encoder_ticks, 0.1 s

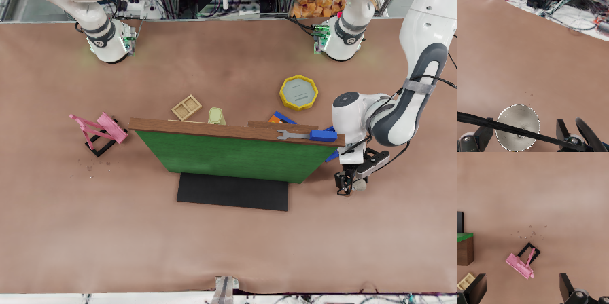R joints -1 9 -3 -72 2 82 -1, 594 -548 508, -2 2 -100, -3 -100 -2, 85. L joints 6 26 -16 -118 89 151 -118, 666 462 99, 56 33 -76, 51 -86 1, 75. Camera 870 30 1042, -34 -1 -94, 0 100 -2
2034,2154,2019,1230,2070,2978,2039,85,2115,2346,1865,703,3066,3768,709,75

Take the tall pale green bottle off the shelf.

2034,2154,2019,1230,2070,2978,2039,85,2117,2337,1865,695,3061,3769,717,75
